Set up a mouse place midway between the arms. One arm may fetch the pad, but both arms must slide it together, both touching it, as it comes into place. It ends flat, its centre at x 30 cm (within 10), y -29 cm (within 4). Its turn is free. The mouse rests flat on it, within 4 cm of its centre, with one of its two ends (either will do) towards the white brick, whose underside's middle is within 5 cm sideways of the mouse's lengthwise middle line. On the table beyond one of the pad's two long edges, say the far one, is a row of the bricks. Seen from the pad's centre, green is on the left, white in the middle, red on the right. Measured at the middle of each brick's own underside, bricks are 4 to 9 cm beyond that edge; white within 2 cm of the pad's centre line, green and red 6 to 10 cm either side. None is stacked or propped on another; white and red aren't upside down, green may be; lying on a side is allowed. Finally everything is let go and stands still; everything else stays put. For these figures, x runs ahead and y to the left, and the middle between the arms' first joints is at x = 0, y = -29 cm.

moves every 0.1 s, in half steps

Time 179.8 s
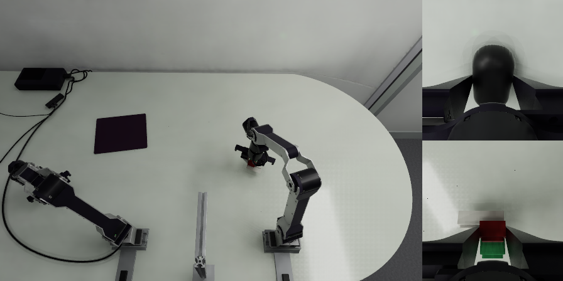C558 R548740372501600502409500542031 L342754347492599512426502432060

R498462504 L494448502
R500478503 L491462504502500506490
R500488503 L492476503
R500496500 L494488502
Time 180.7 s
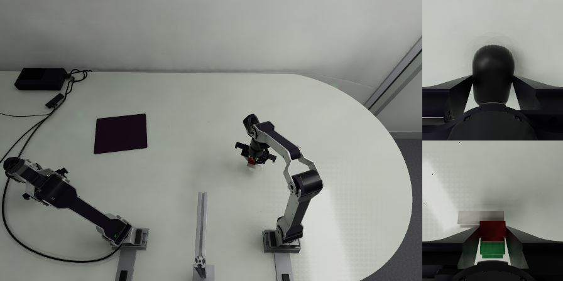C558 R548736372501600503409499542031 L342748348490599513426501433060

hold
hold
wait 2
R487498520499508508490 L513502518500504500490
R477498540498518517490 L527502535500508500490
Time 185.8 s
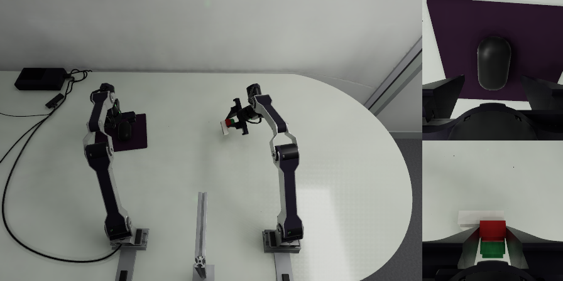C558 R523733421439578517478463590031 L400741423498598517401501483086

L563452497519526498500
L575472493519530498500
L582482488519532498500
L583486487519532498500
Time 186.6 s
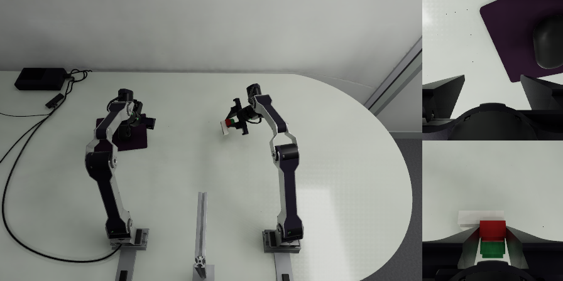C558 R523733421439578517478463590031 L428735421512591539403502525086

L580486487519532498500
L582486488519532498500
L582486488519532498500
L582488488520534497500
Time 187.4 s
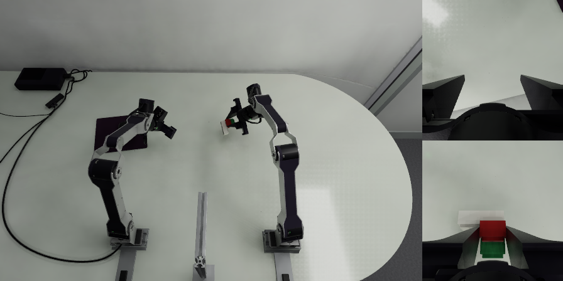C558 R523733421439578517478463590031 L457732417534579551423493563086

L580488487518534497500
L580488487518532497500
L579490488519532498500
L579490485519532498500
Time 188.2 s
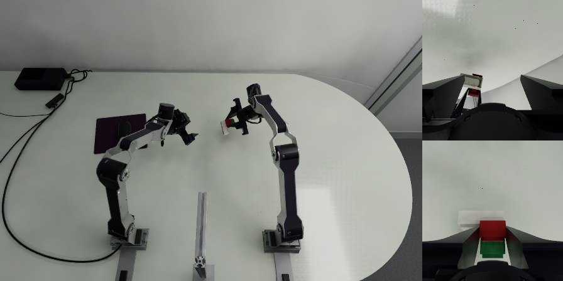C558 R523733421439578517478463590031 L487728413558565548455477586086

L582496488519532498500
L580496492519530498500
L580504497516528498500
L574510502512522499500
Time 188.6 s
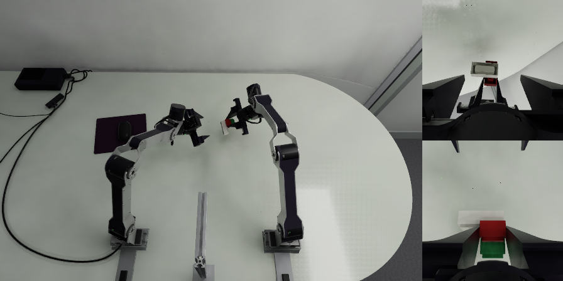C558 R523733421439578517478463590031 L501727412568559544471467590086

L551510501507514500500
L541514504504510499500
L537514509504508499500
L537516509504506499500
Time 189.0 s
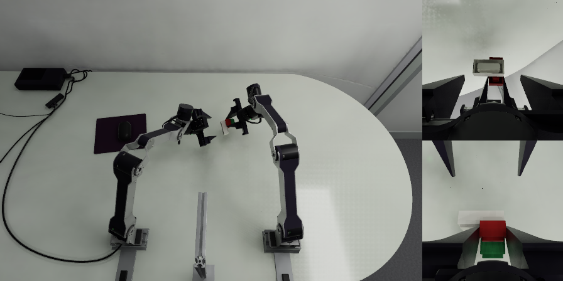C558 R523733421439578517478463590031 L509730414570558541476465590086

L532514506504506499500
L522510503
L516508505
L515506506
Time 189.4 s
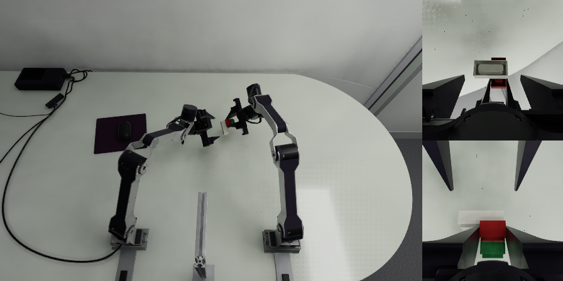C558 R523733421439578517478463590031 L512732414571557540478464591086

L515506506
L516506505
L515506506
L515506506
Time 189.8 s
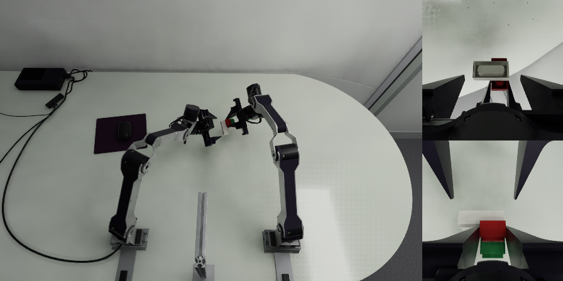C558 R523733421439578517478463590031 L515734415572557540478464591086

L510502503
L506500501
L504498502
L503498500
L503498500
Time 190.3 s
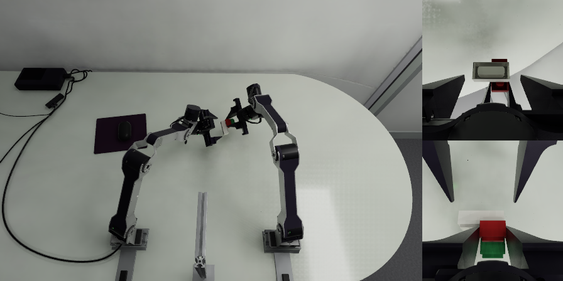C558 R523733421439578517478463590031 L515734416572557540479463591086

L503496500
hold
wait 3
L508506504
L518512507500502497500
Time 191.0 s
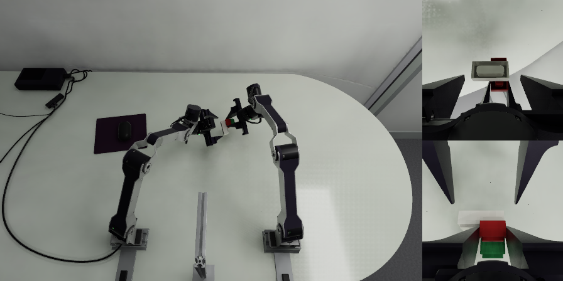C558 R523733421439578517478463590031 L516734416572556541478463590086

L522518509502502496500
L520524507500502497500
L519524506500502497500
L519520506
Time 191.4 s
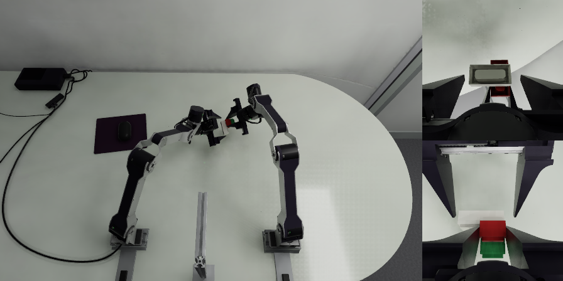C558 R523733421439578517478463590031 L520737418574554541478462590086

L511512502499502498460
L504506499499502498460
L501502502500500500472
L500502503500500500483
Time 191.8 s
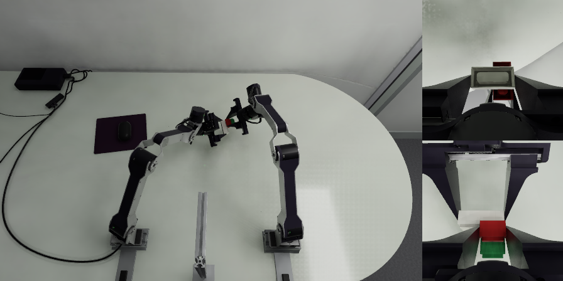C558 R523733421439578517478463590031 L521738418574554540478462590063

L500500500500500500483
L500500500500500500483
R504500499 L497502500
R506498501 L494502499
R508498501 L490502500
R512498503 L487500500
R518498504 L485502496
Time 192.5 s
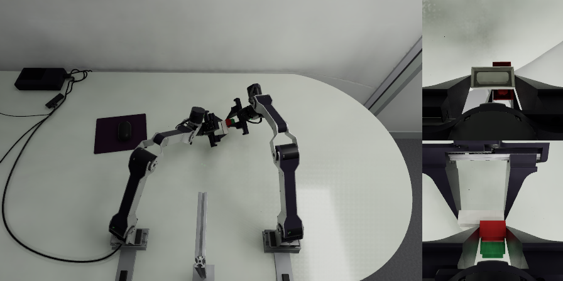C558 R523733421439577516478464591031 L521738418575553540478462590063

R522496506 L479504496
R530496510 L470506497
R541496514 L463508498
R539498515517490492490 L456518511485498504490
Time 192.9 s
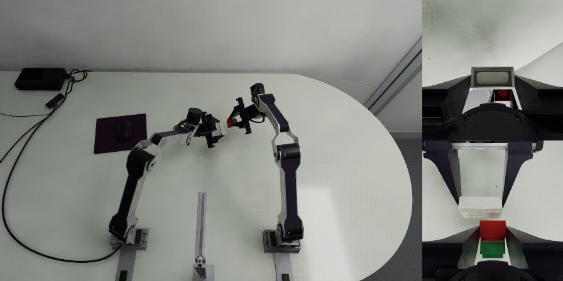C558 R527732422439577517476462589031 L517739416575554538479464591063

R520498507528470491490 L459522521475502504490
R499500498540448487490 L458522534468502504490
R496500498549436485490 L455528539464502505490
R497498500555430483490 L453538541462502506490
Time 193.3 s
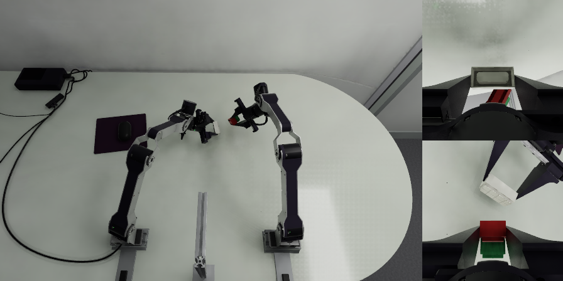C558 R529732422439577517442441557031 L511743420574563522483486597063

R497498500558424484490 L453544541462502506490
R497498500558424484490 L467548530477500503490
R499500498558426484490 L482550519491498502490
R499500498557426482490 L492542506
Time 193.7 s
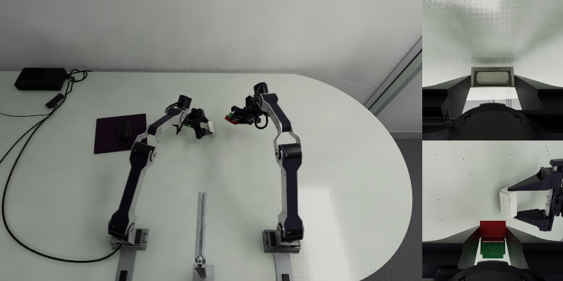C558 R529732422439577517421440488031 L505751425573567513482500598063

R499500498560426482490 L497532500
R497500500558426484490 L498512501
R499500498557424482490 L497506500
R498498501552432483490 L497506500500500500525
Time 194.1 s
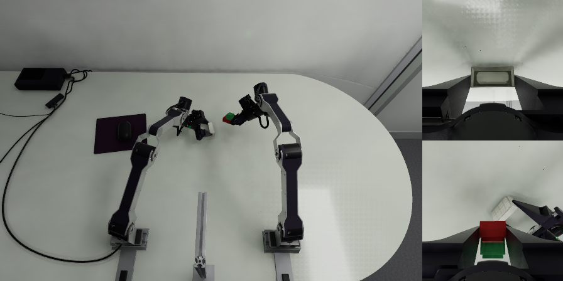C558 R529732422439577517440469426031 L505753425573567513482500598066

R498498501545442486490 L497506500500500500525
R497500500537452489490 L497504500498500501518
R499500498531460491490 L497502500
R486504498530468493490 L484490495
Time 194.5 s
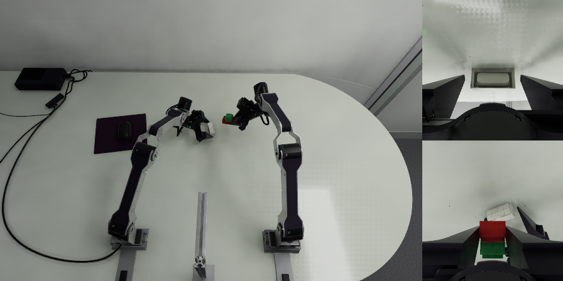C558 R529732422439577517467495406031 L505754425573567513483500598086

R474506499528474494490 L470474493
R466506498529474495490 L460454493502502499500
R467506500531474494490 L455436497506502498500
R474506499524480495490 L474426499512508496493
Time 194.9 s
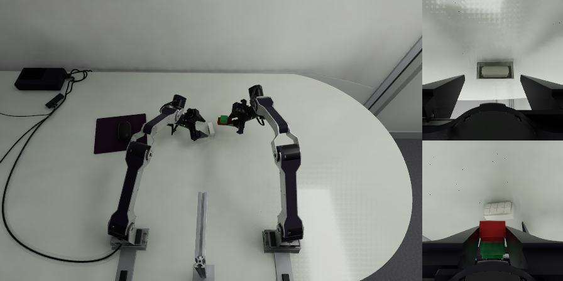C558 R523733423438575521485515402031 L499747423573567512486498599085

R479506499519484496490 L495422496515514494493
R489502498512490496490 L512422496516518491489
L519422496518518491492
L523422497518518491490
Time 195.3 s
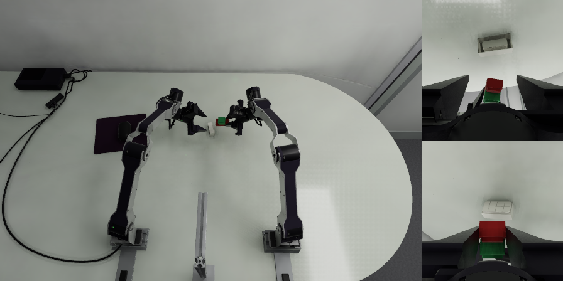C558 R521734422438575522490521403031 L500736422577563510496490599074

L524428495517518492493
L520450497512512496500
L526468498509510496493
L532478496508510497494
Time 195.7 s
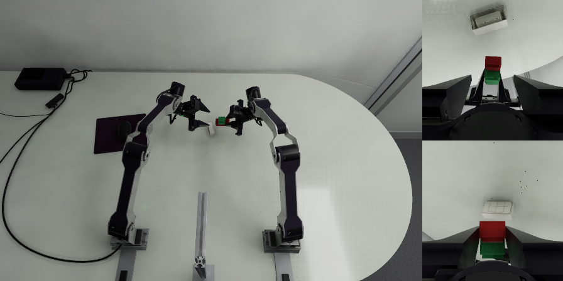C558 R521734422438575523491522403031 L504725422581559508505480598063

L534482495508510497500
L528490494505508496500
L518496497
L514502499
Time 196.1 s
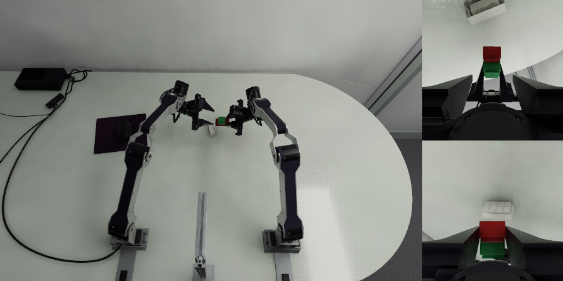C558 R521734422438575523491522403031 L508723422582557507508477597062

L514504499
L516508498
L517508500
L517508500
